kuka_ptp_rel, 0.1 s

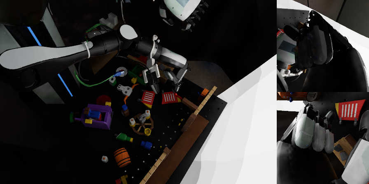R joints -14 -116 88 -75 -42 -30, 511 116 69, 15 -16 -98, -76 -66 -1, 53, tips 38 110 71, 39 34 78, 24 75 5, 40 72 -8, 55 71 -20. L joints -14 -44 42 55 64 30, 434 268 212, -1 -1 -100, 100 1 -1, 22, tips 19 -96 80, 18 -47 81, 14 -73 18, 31 -74 7, 48 -74 -3. Camera 628 -214 665, -28 38 -88, 80 59 0

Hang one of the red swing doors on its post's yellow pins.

R: PTP_REL {A1 -0.11, A2 -0.16, A3 0.76, A4 0.47, A5 1.21, A6 0.08}
R: GRIP(64.1)
L: GRIP(27.4)
